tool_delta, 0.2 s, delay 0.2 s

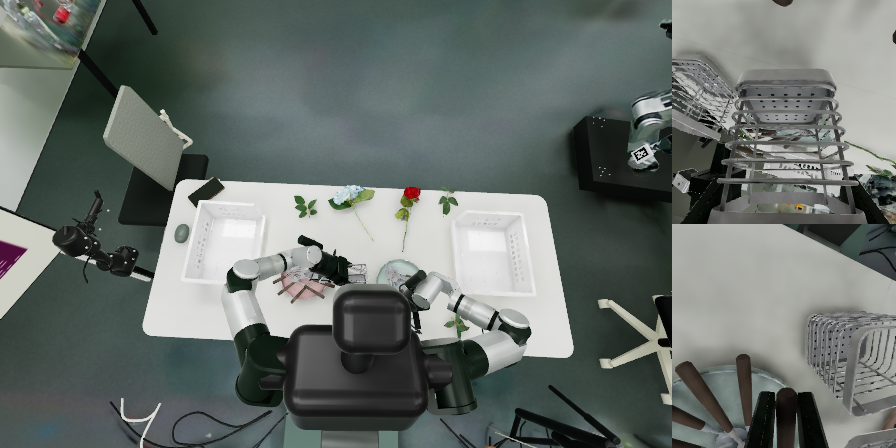R 250 1332 136, -26 95 -18, -93 -30 -22, 14. L 57 1296 263, 72 68 -15, -5 26 96, 78. Camera 1434, 0 94 35, 100 0 0

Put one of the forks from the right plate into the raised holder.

R435464424538502426486 L500500500500500500458
